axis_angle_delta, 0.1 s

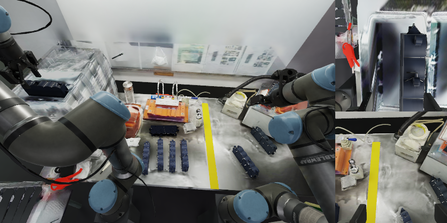R 370 -359 434, 49 3 -87, 1 -100 -2, 88. L 346 622 513, 0 0 -100, 100 -1 0, 69. Camera -125 52 947, 63 1 -77, 6 -100 3

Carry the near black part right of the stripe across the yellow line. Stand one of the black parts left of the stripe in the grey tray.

right position: -0.5 -0.3 -1.4; rotation: -0.08 0.68 0.73 1.6
left position: 0.0 -0.6 1.2; rotation: 0.65 -0.16 -0.74 0.3; gripper: 6.9
